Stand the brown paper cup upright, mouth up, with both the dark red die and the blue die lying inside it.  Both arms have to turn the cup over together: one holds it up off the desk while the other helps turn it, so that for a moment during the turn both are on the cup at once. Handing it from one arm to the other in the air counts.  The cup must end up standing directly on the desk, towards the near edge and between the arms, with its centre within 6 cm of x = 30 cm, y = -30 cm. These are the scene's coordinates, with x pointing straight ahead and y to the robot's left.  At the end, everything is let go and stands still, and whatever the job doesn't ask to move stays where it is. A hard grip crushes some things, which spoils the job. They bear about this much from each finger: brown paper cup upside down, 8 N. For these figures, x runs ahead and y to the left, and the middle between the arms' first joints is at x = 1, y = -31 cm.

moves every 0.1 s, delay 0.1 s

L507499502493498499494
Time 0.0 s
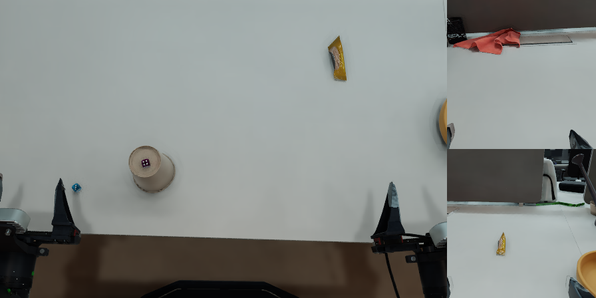C576 R572658279493504600600501507088 L428665282503514599600507496088

L514498503485497497494
L515493504483494496489
L513494504482492496492
L513497504481492497491
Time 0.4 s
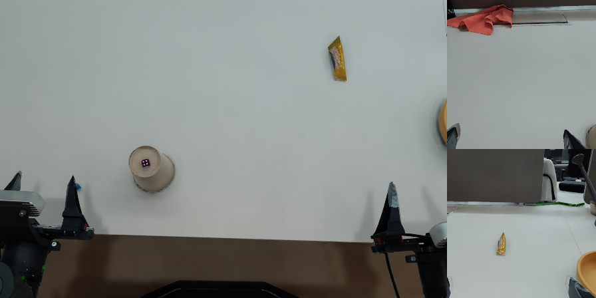C576 R572658279493504600600501507088 L435665283503533594600504495077

L513498504481492496494
L514499503482492496492
L514499502482492496495
L514499502481493496493
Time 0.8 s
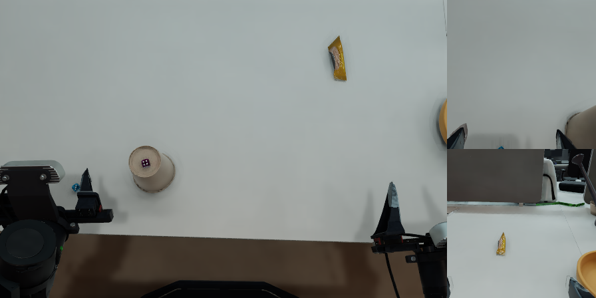C576 R572658279493504600600501507088 L442665285498556583600500502067

L514499502481493496494
L516501501480494496488
L517502500480494496490
L517502500480494496490
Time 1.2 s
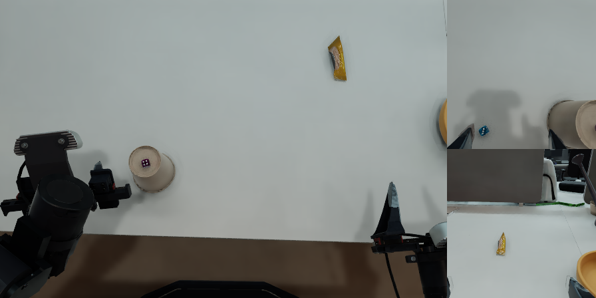C576 R572658279493504600600501507088 L448664287495575566599498511054

L517502500480494497494
L517502499480495497492
L516503498479495497494
L516503498479495497493
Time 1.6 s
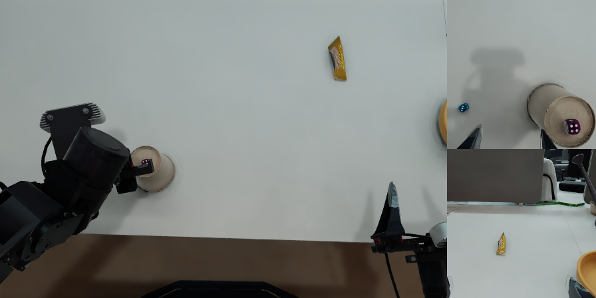C576 R572658279493504600600501507088 L456665288495590544598497517043

L515503499479494497495
L508501497487496498500
L506501496488497498494
L508500497487497499495
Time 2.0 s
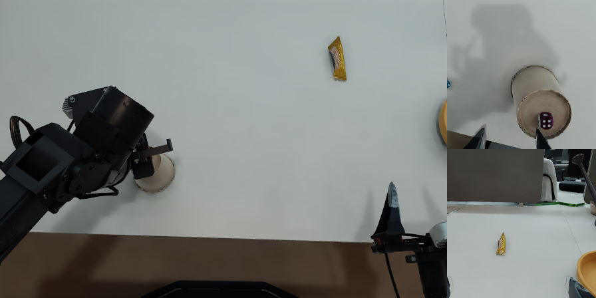C576 R572658279493504600600501507088 L462666289497597524597498523036

L509501499487497499500
L503501496492498500500
L501499497493498499495
L503499498492497499495
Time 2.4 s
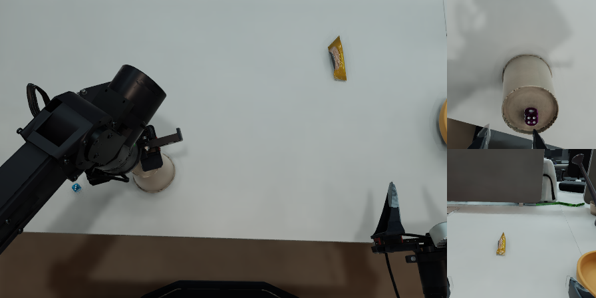C576 R572658279493504600600501507088 L465667289498599511597499526032

L505500498491497499500
L505500497491498500500
L504499497491498500500
L501499497494498500500
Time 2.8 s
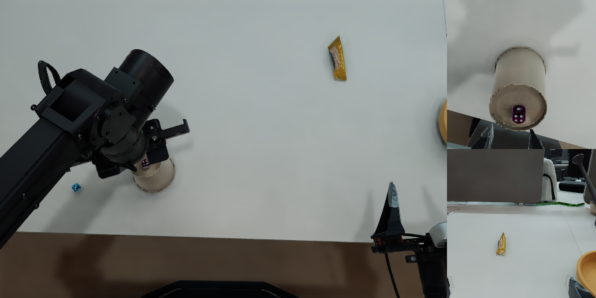C576 R572658279493504600600501507088 L468668290500600502596500528028

L498499496497499500500
L497498497
L497498497
L497498497
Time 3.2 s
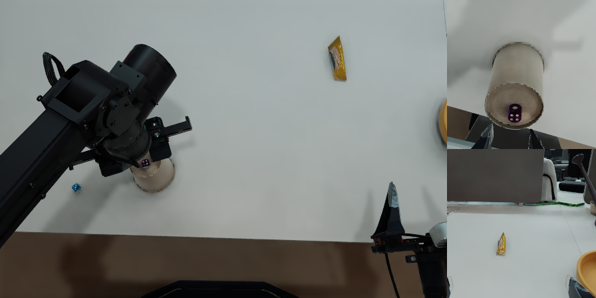C576 R572658279493504600600501507088 L469668290500600499596500529028

L498498497
L498498497
L498498498
hold
hold
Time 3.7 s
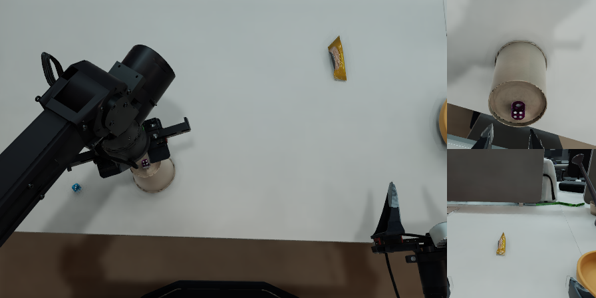C576 R572658279493504600600501507088 L468668289500600498596501529028

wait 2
L502506501
L503510502
L505512504
L504508504
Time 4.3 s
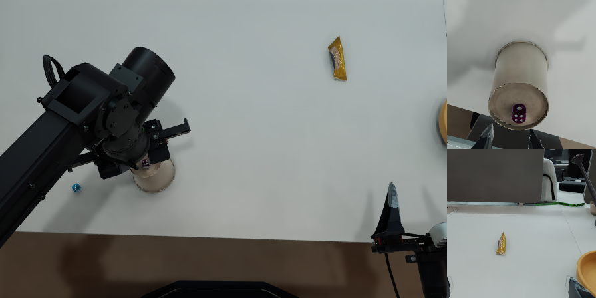C576 R572658279493504600600501507088 L468669289500600498596501529028

L503508502
L502509501
L501510502
L502510502
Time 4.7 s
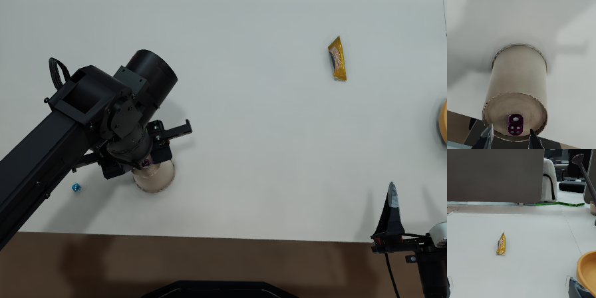C576 R572658279493504600600501507088 L469672289500600498595501530028

L502510502
L502507502
L502504502
L501503501
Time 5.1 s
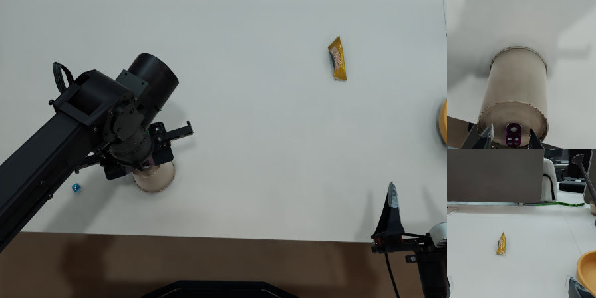C576 R572658279493504600600501507088 L469674289500600498595501530028

L501503501
L501502501
L501502501
hold
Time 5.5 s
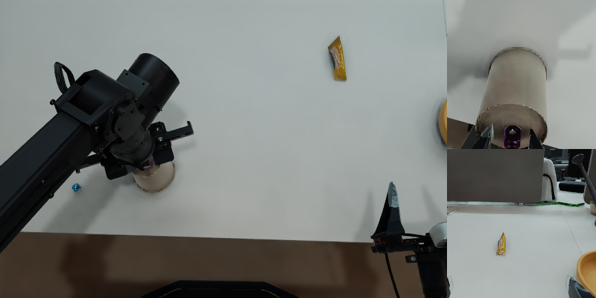C576 R572658279493504600600501507088 L469675290500600498595501530028

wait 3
L500500500500500500494
L500500500500500500494
L500500500500500500488
L500500500500500500488
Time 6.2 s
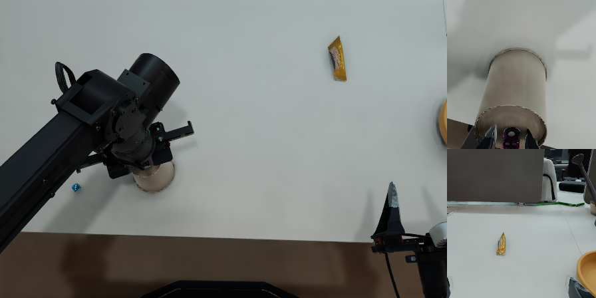C576 R572658279493504600600501507088 L469675290500600498595501530021

L500500500500500500490
L500500500500500500494
hold
hold
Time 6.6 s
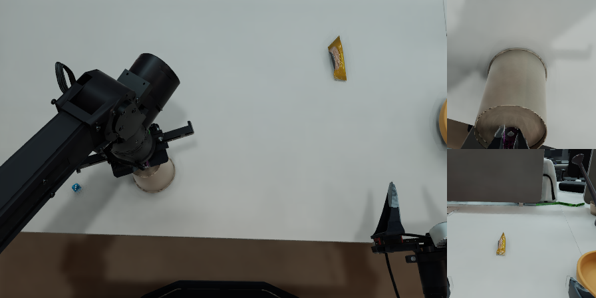C576 R572658279493504600600501507088 L469675290500600498595501530010

hold
L499490504
L497480507
L493484519499506500500
L487495528498511501500
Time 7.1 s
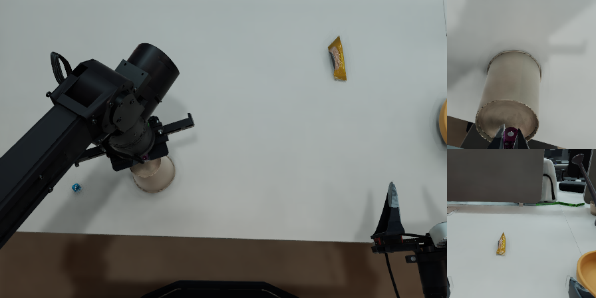C576 R572658279493504600600501507088 L469670293501600499596500529010

L489502520499509501500
L491506519499511501500
L491508526500513500500
L489513531500514500500
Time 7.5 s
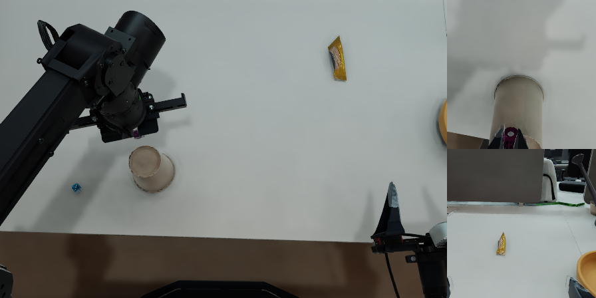C576 R572658279493504600600501507088 L466671302500600498598501517010

L488519528500514500500
L492524525500515500500
L495520518500512500500
L497522513501511499500
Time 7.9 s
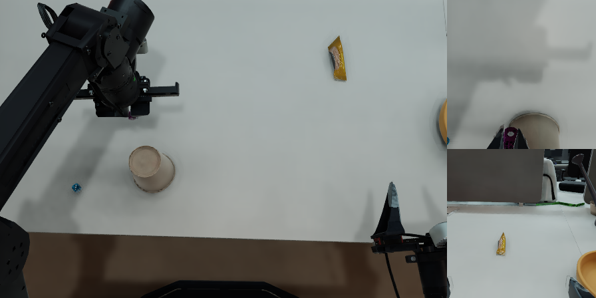C576 R572658279493504600600501507088 L462680312499600496600501501010

L498526510502512499500
L499528507501510499500
L500526504501507500500
L500519503501503500500
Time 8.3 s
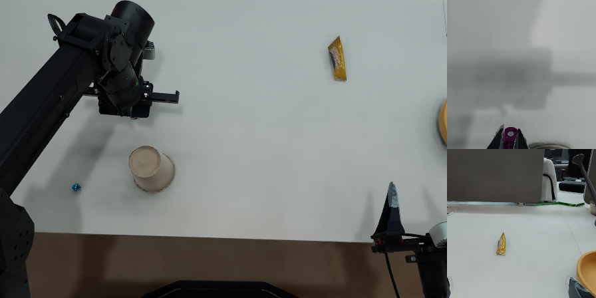C576 R572658279493504600600501507088 L461690315499600497599500489010

L500515502
L500511501
L500509501
L500505501501500500518
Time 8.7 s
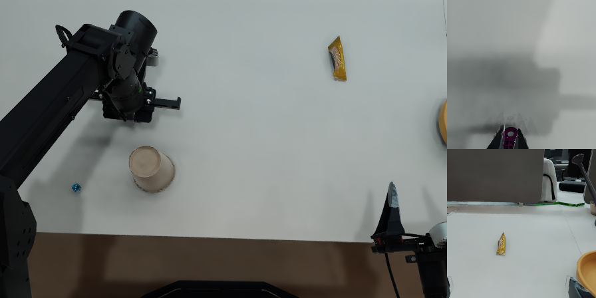C576 R572658279493504600600501507088 L461696315499600497599500487010

L499502501500500500518
L499500501500500500511
hold
hold
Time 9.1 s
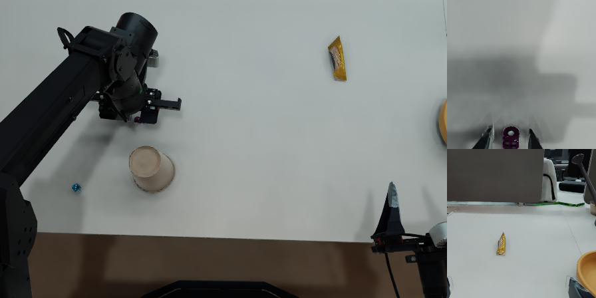C576 R572658279493504600600501507088 L461697315499600497599500487027

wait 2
L500488500
L500478500
L500470499500508500510
L500465498500515500510
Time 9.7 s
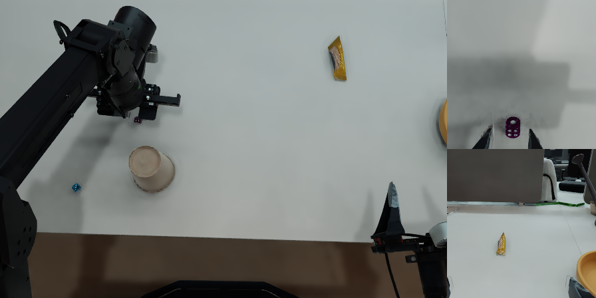C576 R572658279493504600600501507088 L461692316499600497599500486029

L501463495500519500510
L501463491500520500506
L503467483500521500513
L506469478500522500510
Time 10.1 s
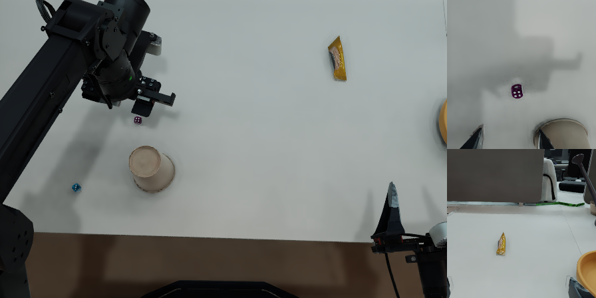C576 R572658279493504600600501507088 L461680315499600497594500465044

L510477472500522500510
L510485468499521500506
L510492469500520500512
L508495474500517500510
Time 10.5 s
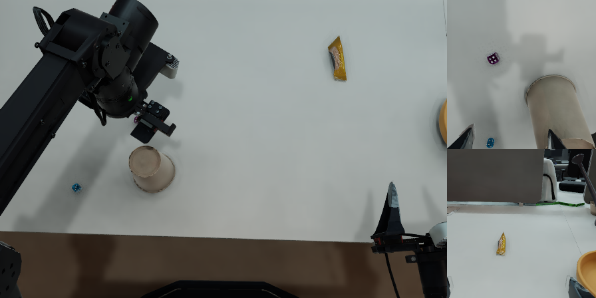C576 R572658279493504600600501507088 L465672304499600497581499441058

L507497480501513500505
L505498489501508500500
L504498491501506500505
L504498491501506500505
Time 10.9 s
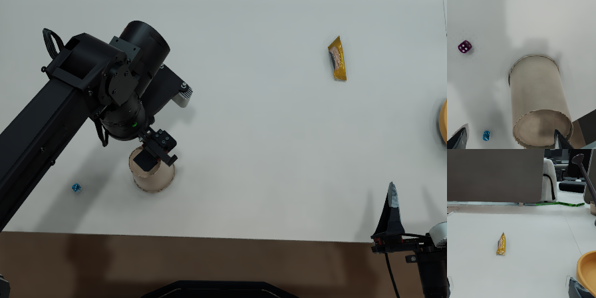C576 R572658279493504600600501507088 L467671297499600496571498430066

L503498490501507500500
L503498491502506499500
L503499492501505500500
L504498494501505500500
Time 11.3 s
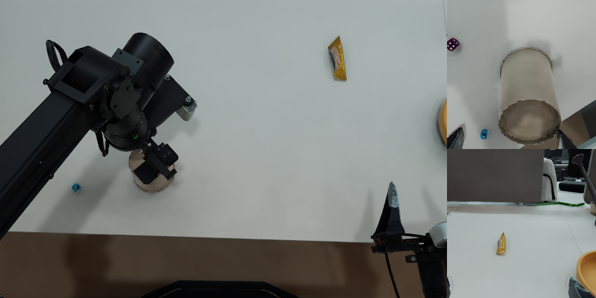C576 R572658279493504600600501507088 L468671294499600497566498425070

L503499493501505500500
L502498493501504500500
L501498496
hold
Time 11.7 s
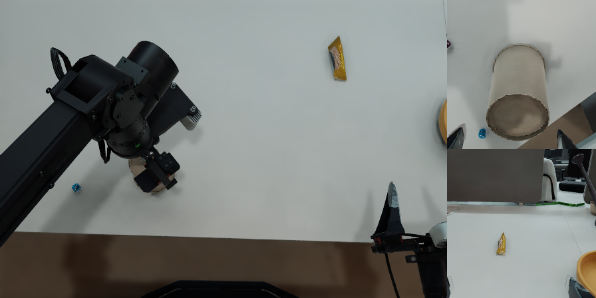C576 R572658279493504600600501507088 L469671291498600497562499422070

hold
hold
hold
hold
hold
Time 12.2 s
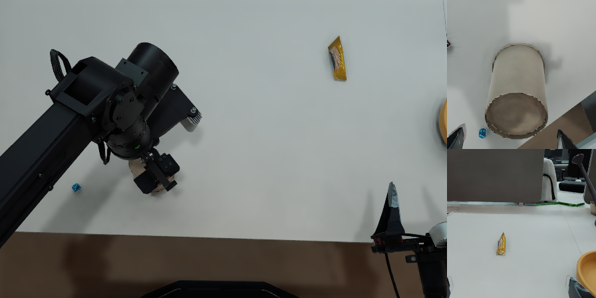C576 R572658279493504600600501507088 L469670291498600497562499421070

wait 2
L501509499
L502516498
L502517498
L502509500
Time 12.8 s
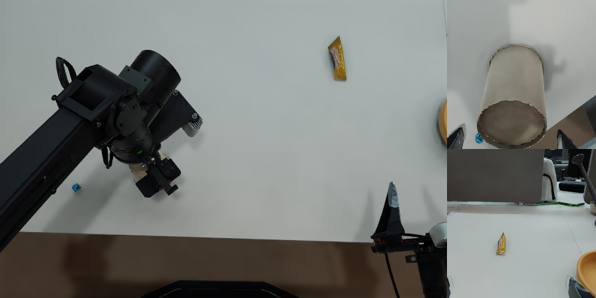C576 R572658279493504600600501507088 L469674290498600497561499421070

L501507501501500499496
L501508501
L501509501
L501508501
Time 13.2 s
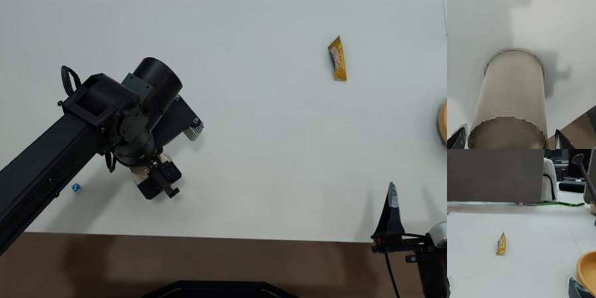C576 R572658279493504600600501507088 L470678290499600498561499421066

L500508501
L500509501
L500508501
L500505500
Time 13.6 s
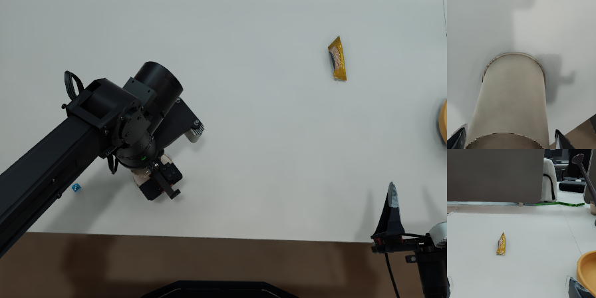C576 R572658279493504600600501507088 L470680290499600498561499421066

L500503500
hold
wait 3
L500501500499500500495
L500501500499500500495
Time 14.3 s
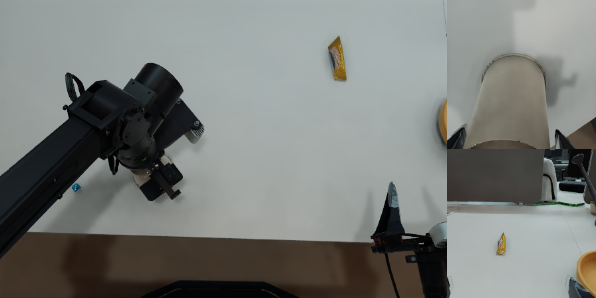C576 R572658279493504600600501507088 L470681290499600498561499421065

L500500500500500500495
L501500500500500500495
L500500500500500500495
L500499500500499500495
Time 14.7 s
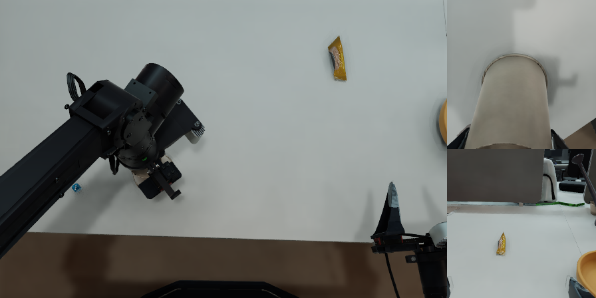C576 R572658279493504600600501507088 L470681290499600498561499421058

L500499500500500500495
L500500500500500500495
R490496503500492500500 L500493500500500500509
R481493507500483500500 L500486500
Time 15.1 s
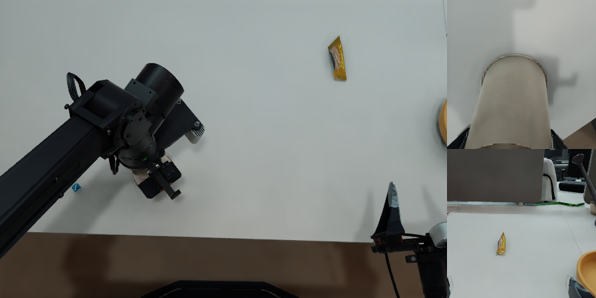C576 R572659279492505600600501508088 L470681290499600498561499421058

R473486508503477500500 L502484500502502493500
R470480507505476500500 L502485499504505486500
R470481506505476500500 L505485500506507481500
R471483506505476500500 L509485502507508479500
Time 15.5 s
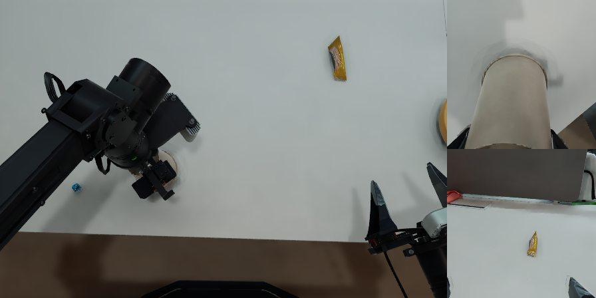C576 R563658282467507594594503533088 L470676290509600501558495419058

R471484505505476500500 L512486501507508479500
R471484505505476500500 L513485501508508479500
R471486504504477500500 L514486501508508479500
R471489503504477500500 L515486502508508479500
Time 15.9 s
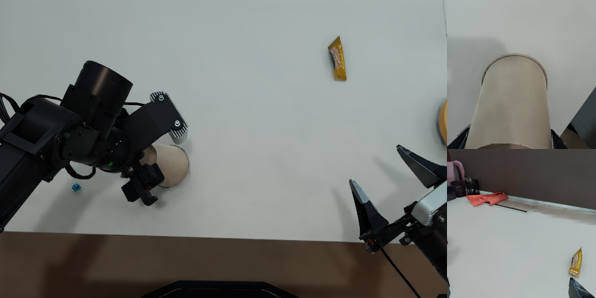C576 R553654285441505580581505559088 L473671289534594506549488414058

R471491503504477500500 L516487502508508479500
R471492502504477500500 L517486501508509479500
R471493501504477500500 L518486501508509478500
R472495500503477500500 L518487501508508478500
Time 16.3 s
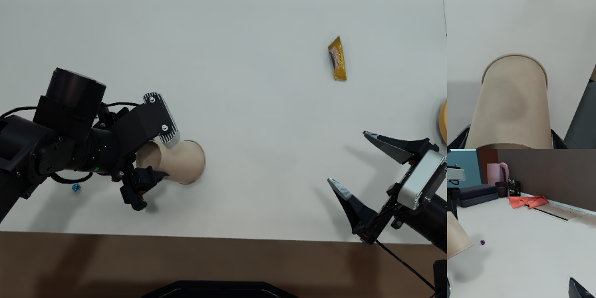C576 R542653287420503561561504579088 L478667289557582509538484409058

R472497500503477500500 L518487501508508478500
R472499499503477500500 L518486501509508478500
R472501498502477500500 L518485500509509478500
R473502498502477501500 L517485500509509478500
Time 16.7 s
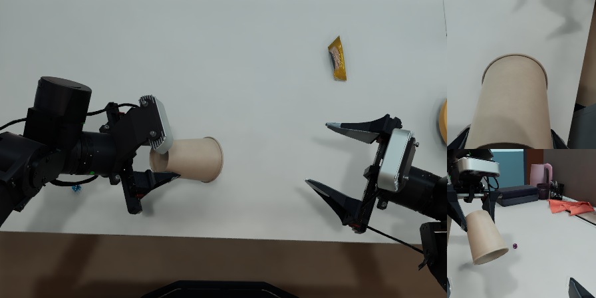C576 R532653288406502535535504594088 L483664289576564509526483405058

R473503497502477501500 L517485500509508478500
R475503497502478500500 L516485500508508479500
R484501496501485500500 L511487500506506485500
R494501496500493500500 L511488500506506484500
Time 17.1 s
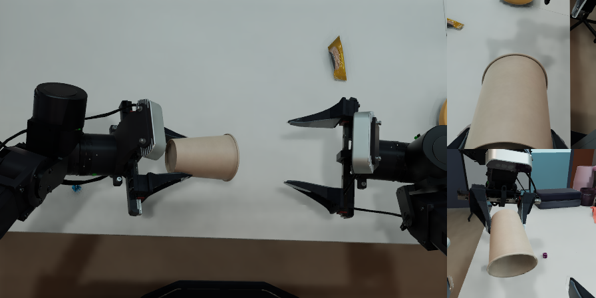C576 R522654288400501509509502600088 L489661289590544507514487402058

R499500497 L512489499506507482500
L513487499507507481500
L512486499507506482500
L510487499506506485500
